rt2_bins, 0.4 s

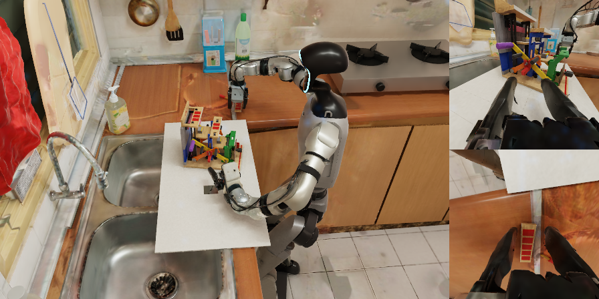R 308 -308 37, 1 0 -100, 100 6 1, 44. L 313 119 67, 55 -84 -1, -84 -55 3, 39. Camera 143 1033 919, 12 -76 -64, -99 -16 0

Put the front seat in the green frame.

0 128 128 124 128 128 128 101 128 128 128 128 128 128 117
